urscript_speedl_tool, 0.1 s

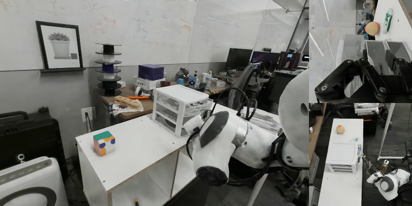R 246 299 580, 28 5 96, 2 100 -6, 39. Camera 396, 3 39 92, 100 -8 0

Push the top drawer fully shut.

speedl(in_tool([0.003, -0.001, -0.003, 0.00, 0.00, 0.00]), a=5)
rq_move(142)
